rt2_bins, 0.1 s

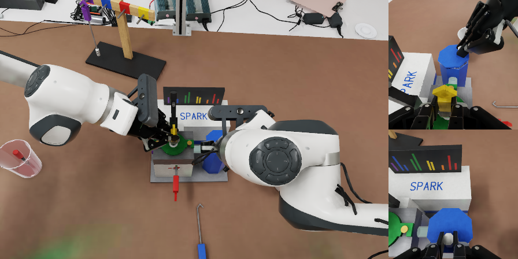R 340 -109 192, 51 5 -86, 7 -100 -1, 17. L 357 20 209, 9 -76 -64, -99 -11 0, 21. Camera 12 5 848, 49 -5 -87, 1 -100 7

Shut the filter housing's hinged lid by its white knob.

0 128 128 127 127 125 127 255 128 128 128 128 128 128 255
